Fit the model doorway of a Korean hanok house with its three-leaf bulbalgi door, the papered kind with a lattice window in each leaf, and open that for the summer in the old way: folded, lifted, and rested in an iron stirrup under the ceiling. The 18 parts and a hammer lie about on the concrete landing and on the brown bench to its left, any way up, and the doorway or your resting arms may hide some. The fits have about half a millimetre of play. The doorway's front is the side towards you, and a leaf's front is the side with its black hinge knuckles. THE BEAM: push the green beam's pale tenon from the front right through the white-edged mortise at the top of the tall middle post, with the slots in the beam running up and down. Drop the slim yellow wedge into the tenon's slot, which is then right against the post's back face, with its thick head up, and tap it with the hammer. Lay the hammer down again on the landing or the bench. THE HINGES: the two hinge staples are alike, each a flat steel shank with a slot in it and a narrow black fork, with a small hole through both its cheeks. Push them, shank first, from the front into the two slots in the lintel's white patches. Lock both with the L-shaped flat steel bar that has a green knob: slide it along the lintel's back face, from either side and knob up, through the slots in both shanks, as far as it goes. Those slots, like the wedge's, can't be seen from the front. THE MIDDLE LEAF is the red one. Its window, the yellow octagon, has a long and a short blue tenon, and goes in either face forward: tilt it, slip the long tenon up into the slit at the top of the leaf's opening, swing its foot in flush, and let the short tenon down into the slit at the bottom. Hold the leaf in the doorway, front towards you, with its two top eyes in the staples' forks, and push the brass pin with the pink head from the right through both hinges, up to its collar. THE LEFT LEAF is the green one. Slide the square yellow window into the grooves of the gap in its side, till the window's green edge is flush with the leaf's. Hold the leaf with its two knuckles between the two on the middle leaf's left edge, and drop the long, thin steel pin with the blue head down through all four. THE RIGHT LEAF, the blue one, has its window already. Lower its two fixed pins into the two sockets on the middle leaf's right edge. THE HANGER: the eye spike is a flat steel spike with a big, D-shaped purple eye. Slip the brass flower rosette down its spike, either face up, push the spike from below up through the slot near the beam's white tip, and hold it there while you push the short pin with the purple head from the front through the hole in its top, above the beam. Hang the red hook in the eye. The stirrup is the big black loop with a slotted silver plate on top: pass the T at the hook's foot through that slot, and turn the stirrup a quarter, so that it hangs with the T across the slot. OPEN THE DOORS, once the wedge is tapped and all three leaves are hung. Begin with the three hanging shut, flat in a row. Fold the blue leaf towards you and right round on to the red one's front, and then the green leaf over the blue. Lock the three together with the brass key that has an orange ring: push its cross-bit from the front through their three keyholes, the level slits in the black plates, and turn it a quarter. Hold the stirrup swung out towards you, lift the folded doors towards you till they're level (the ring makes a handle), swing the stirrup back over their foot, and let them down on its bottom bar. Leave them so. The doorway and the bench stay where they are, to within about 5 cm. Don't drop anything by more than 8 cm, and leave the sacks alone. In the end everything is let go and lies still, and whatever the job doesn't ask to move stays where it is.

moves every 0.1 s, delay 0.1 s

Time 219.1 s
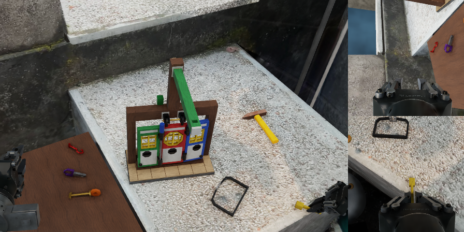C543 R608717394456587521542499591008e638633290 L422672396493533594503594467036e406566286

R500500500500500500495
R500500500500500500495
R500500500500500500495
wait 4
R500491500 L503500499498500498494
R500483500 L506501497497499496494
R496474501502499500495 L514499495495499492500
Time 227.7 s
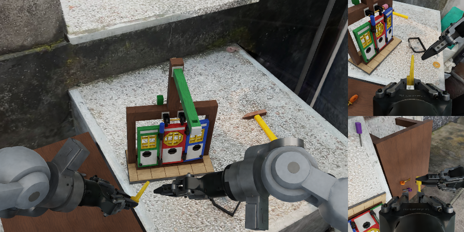C543 R502669372426562527432433469019e632625301 L490677369558572539562493422015e395573284

L493475509524513514490
L499474519528513513490e497498489
L503472527532513513490e496501496
L506471528534511510490
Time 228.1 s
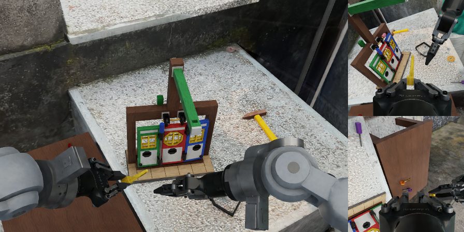C543 R502669372426562527432433469019e632625301 L487665377553563557542539418015e394570276

L508472527535510508490
L506476525534508506490
L505477525534506505490e497514526
L504478527533506502490e494523535
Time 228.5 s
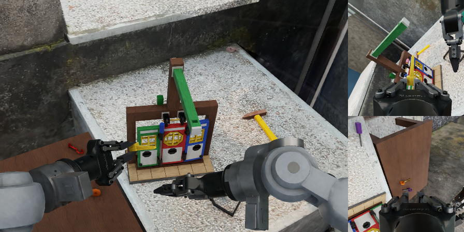C543 R502669372426562527432433469019e632625301 L490651390557530576527581448015e394572281

L504476528532507498490
L501476530532509498490
L500478529533511500490
L498478530535510503490
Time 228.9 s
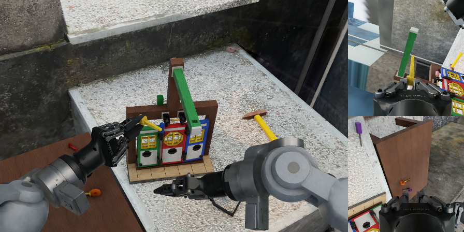C543 R502669372426562527432433469019e632625301 L494639400568490572525596490015e394583297

L498478531536509505490e507539541
L500476531537507508490e510538537
L497476533538504509490
L500474532537503513490
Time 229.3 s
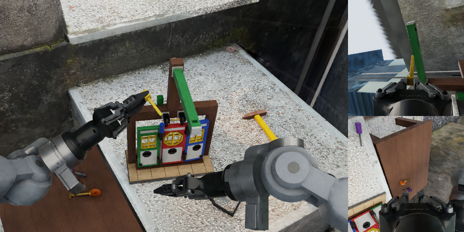C543 R502669372426562527432433469019e632625301 L496629409579462548521590538015e399597313

L500475532536501516490e518523524
L500470532536498519490e514517517
L499470534534496521490
L502467533532495522490
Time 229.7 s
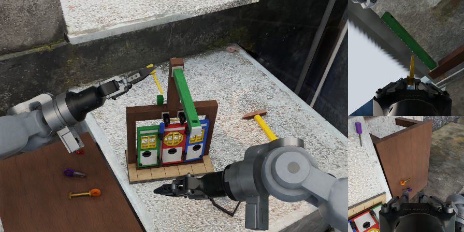C543 R502669372426562527432433469019e632625301 L498619420589462525504562578015e408605322

L502469534530494523490
L509476529526495523490e523499510
L515479526522495522490e522499509
L524485520518497519490
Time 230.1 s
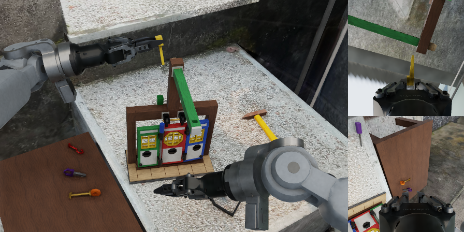C543 R502669372426562527432433469019e632625301 L503609431597484519485524596015e419603327

L531492515517499519490
L520499514510500512490
L504503516504500505490
L496509514
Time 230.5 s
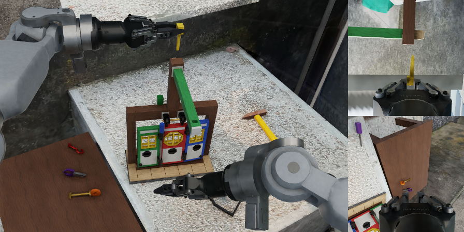C543 R502669372426562527432433469019e632625301 L512607436598499518482502598015e430604330

L498504509e503516506
L499499504e498507502
L499496501
hold
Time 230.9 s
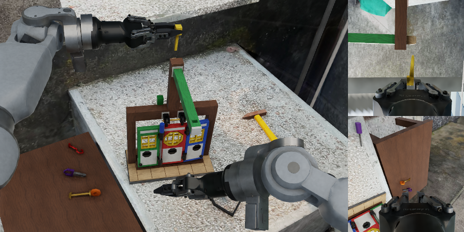C543 R502669372426562527432433469019e632625301 L512609439598501518482501598015e433611333

hold
hold
hold
L493499498497500496490
L485499495494500492490
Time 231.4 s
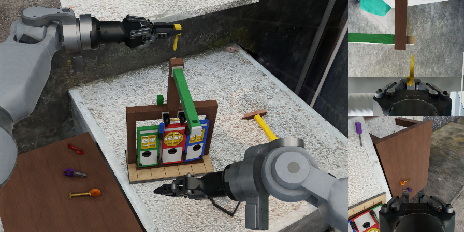C543 R502669372426562527432433469019e632625301 L511609439598500518482502598015e431611333

L468499490489501484490
L459498484485503477490
L461506481483505477490
L470512480484506479490
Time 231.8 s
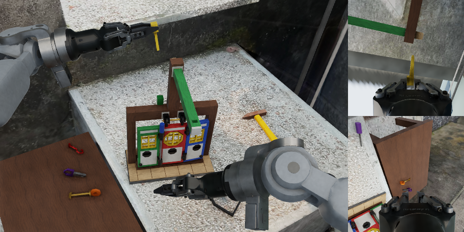C543 R502669372426562527432433469019e632625301 L496607436596479519486522597015e419613330

L483514481485506482490e469522490
L490517482485507485490e472522491
L507524481478508485490
L519532480472508485490
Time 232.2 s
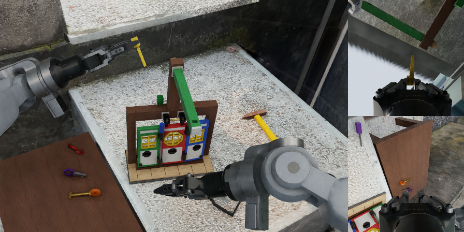C543 R502669372426562527432433469019e632625301 L489613429590461519502546589015e406620326

L531540477467508489490
L536544477463508492490
L537541476465507496490e480498485
L537541476468506500490e484497487
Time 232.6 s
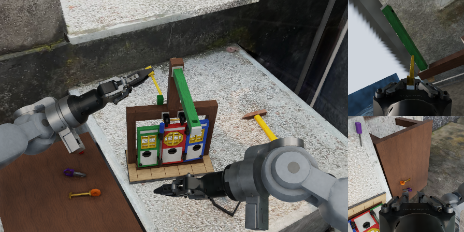C543 R502669372426562527432433469019e632625301 L499629422587462531516581556015e398621321

L533535477473505502490
L532533477477506504490
L534541477477506506490
L537547476477506508490
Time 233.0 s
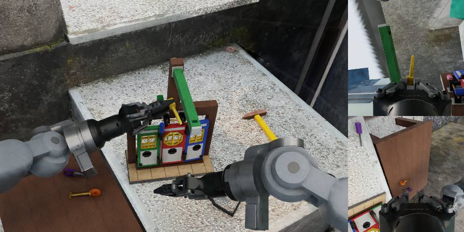C543 R502669372426562527432433469019e632625301 L512645414591481537513597519015e395618318

L541549473479507509490
L541548475482507509490
L538547481486505508490
L535545485488504507490e518511515
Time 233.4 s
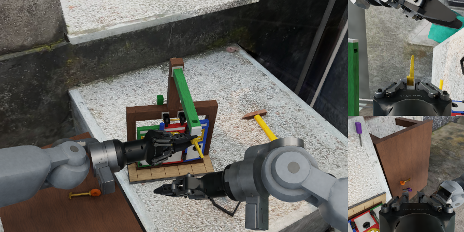C543 R502669372426562527432433469019e632625301 L527665405595503532500600491015e400616322

L527540497491501505490e517515515
L521530509494499503490
L513519511497498502490
L507512509
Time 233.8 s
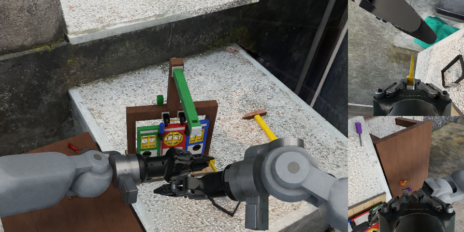C543 R502669372426562527432433469019e632625301 L538680403595514529492598480015e408620327

L502506505
L501502502
hold
hold
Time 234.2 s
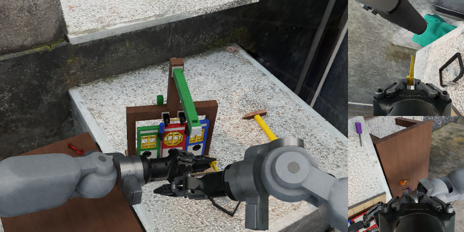C543 R502669372426562527432433469019e632625300 L539682405594514530492597479015e410621328

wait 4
R509501505503502497500
R517503510506504495500
R535504520512508489500
R550506527517510484500
R555504530519511483500
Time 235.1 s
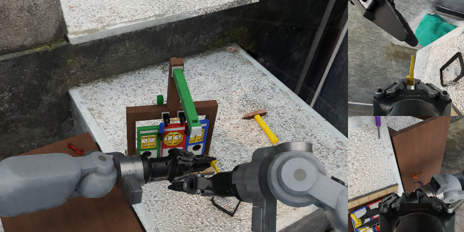C543 R513671378438567541422447467019e634625297 L539682405594514530492597479015e410621328

R556506530519512482500
R547506524516510485500
R538506518513507488500
R526505512508505492500
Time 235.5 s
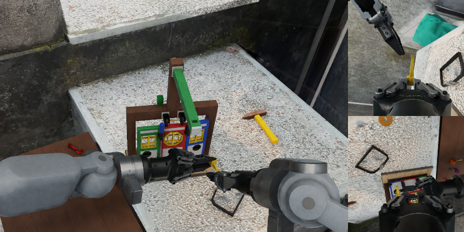C543 R534672389463566566407477470019e638626290 L539682405594514530492597479015e410621328

R515505506504504495500
R507502503502502498500
R502502500
R501502500
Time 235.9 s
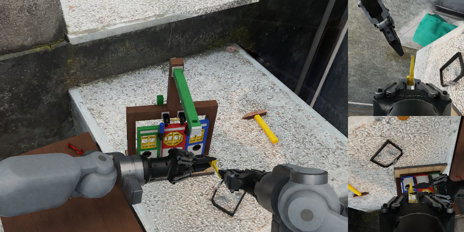C543 R540673392470564571405485473019e638627288 L539682405594514530492597479015e410621328

R501502500
hold
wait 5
R498504505
R497509509501499501500
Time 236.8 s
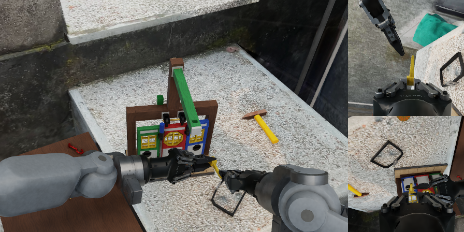C543 R540674392470564571405485473019e638627288 L539682405594514530492597479015e410621328

R496512512
R497514512
R495511513
R495511512
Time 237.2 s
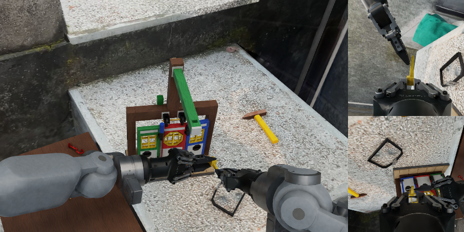C543 R539678396469563571405484472019e637628291 L539682405594514530492597479015e410621328

R496508509
R497506506
R498502504
R499501502
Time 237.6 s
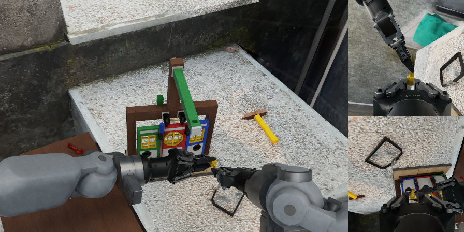C543 R537681399469563571405484472019e636628294 L539682405594514530492597479015e410621328

R500500502500499500481
R500500501500499500481
R501500501500500500488
R500500501500500500495
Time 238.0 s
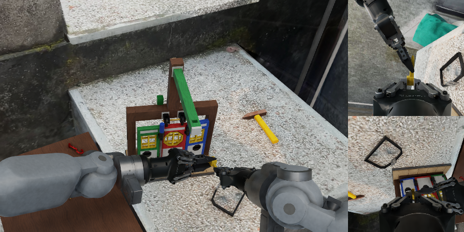C543 R537681400468563571405484471005e636628295 L539682405594514530492597479015e410621328

R500500500500500500495
R500500500500500500495
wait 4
L500500500499500501516
L500500500499500501516
L500499500500500500513
hold
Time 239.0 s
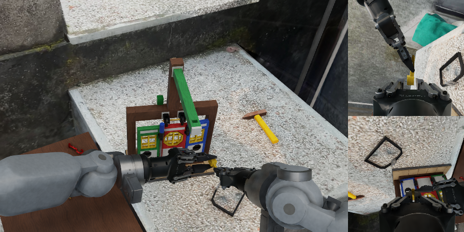C543 R537681399468563571405484471005e636628295 L539682405594515530491597478028e410621328

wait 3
L497500499
L493499497
L484498494
L478496492
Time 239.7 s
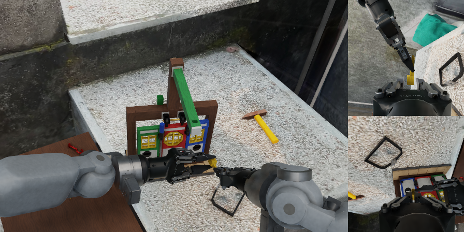C543 R537681399468563571405484471005e636628295 L537682404594515530492597478029e408621327

L478496492
L481497492
L489499495
L496500498
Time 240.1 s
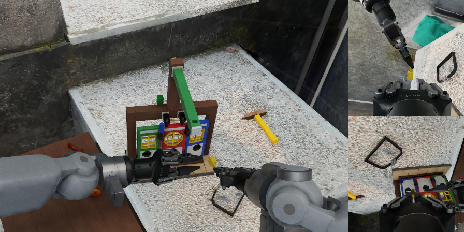C543 R537681399468563571405484471005e636628295 L529680402594515530492597478029e402619324

hold
hold
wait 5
R500498500498501505495 L500499500
R500496499496503510495 L500498500501500499500
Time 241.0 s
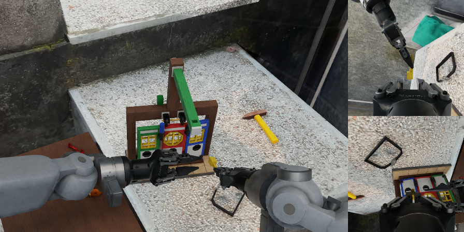C543 R537681399467563570406483471005e636628294 L529680401594515530492597478029e401619323

R503491500491506521495 L500496499501499498500
R501489498487507531495 L501495498500499497500
R507486502487509534495 L502492497501499495500
R507487501486509535495 L502490497502498494500
